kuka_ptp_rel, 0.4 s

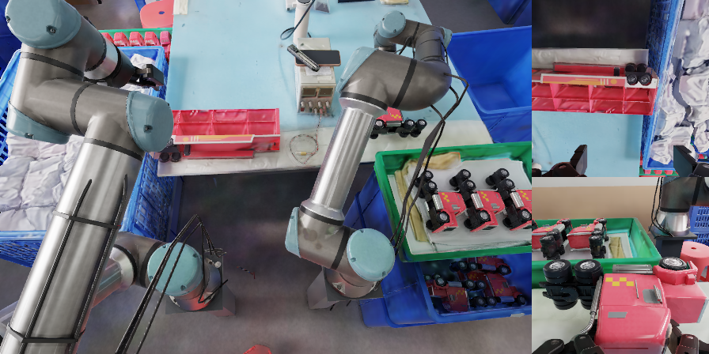R joints 63 -34 53 -51 -111 -13, 522 -455 61, -86 3 -50, 4 100 -1, 68. L joints 71 -127 112 -102 -82 -16, 368 287 414, 48 -1 -88, 1 100 0, 87. Camera -163 25 930, 47 -3 -88, -7 -100 -1

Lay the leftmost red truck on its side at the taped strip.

R: PTP_REL {A1 -0.11, A2 0.10, A3 1.31, A4 -1.43, A5 -0.09, A6 -0.06}
R: GRIP(28.3)
